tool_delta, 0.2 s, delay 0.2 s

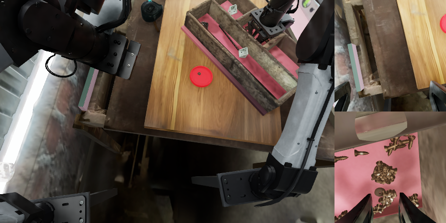R 339 543 450, -1 100 -7, 45 -5 -89, 30. L -94 358 244, 14 89 43, 94 2 -34, 90. Camera 598, 6 95 32, 100 -6 0

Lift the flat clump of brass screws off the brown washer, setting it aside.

R502504482504503477501 L500500500500500500501
